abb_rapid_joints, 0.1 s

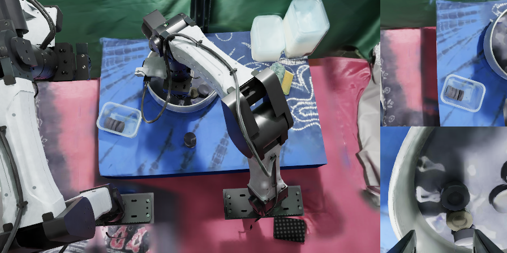R joints 34 113 94 -72 0 -44, 307 4 97, -2 -2 -100, 98 -21 -2, 46. L joints 12 77 97 -83 6 11, 277 239 306, 46 -1 -89, -2 -100 1, 98. Camera -46 -12 869, 30 0 -95, -5 -100 -1
T_ROB_R: MoveAbsJ [33.8,113.2,93.6,-72.1,0.1,-44.4], vmax, fine, tool0;
T_ROB_R: g_MoveTo 46.0;
T_ROB_L: MoveAbsJ [11.7,77.3,97.3,-83.4,6.3,11.2], vmax, fine, tool0;
T_ROB_L: g_MoveTo 98.2;

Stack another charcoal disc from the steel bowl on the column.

T_ROB_R: MoveAbsJ [33.3,114.2,96.0,-73.0,-0.1,-47.5], vmax, fine, tool0;
T_ROB_R: g_MoveTo 45.7;
